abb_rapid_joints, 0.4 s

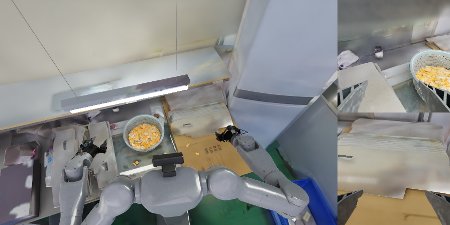R joints 25 24 -54 -116 65 17 4, 377 -361 120, 74 21 -63, 26 -97 -2, 82. L joints 149 -47 -141 -126 -53 26 -22, 354 364 221, 85 -26 -46, -29 -96 1, 68. Camera -184 7 1273, 54 -4 -84, -11 -99 -3
T_ROB_R: MoveAbsJ [25.1,24.2,-53.8,-116.2,64.9,17.2,4.0], vmax, fine, tool0;
T_ROB_R: g_MoveTo 81.8;
T_ROB_L: MoveAbsJ [149.5,-46.7,-140.9,-126.2,-53.2,25.7,-22.2], vmax, fine, tool0;
T_ROB_L: g_MoveTo 67.8;

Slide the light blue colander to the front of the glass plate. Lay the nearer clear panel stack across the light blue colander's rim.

T_ROB_R: MoveAbsJ [29.8,17.5,-59.8,-114.0,70.1,15.6,-0.6], vmax, fine, tool0;
T_ROB_L: MoveAbsJ [148.4,-46.7,-137.8,-126.7,-53.2,25.3,-19.3], vmax, fine, tool0;
T_ROB_L: g_MoveTo 61.4;
